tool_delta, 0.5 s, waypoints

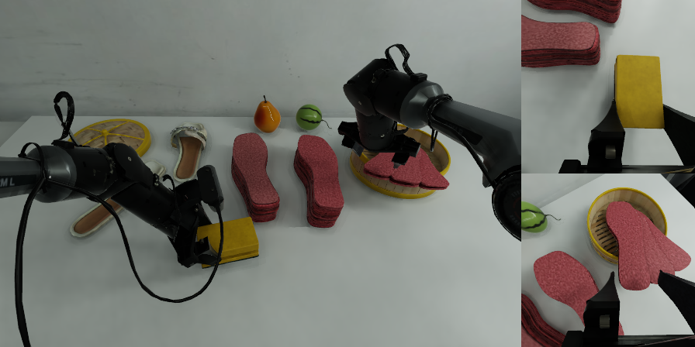R 243 388 487, 37 86 35, 79 -9 -61, 71. L -83 456 320, 47 87 11, 27 -2 -96, 60. Camera 512, 1 67 74, 100 -1 0

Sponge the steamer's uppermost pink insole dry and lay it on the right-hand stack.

R503505504498499502501 L500500500500500500489
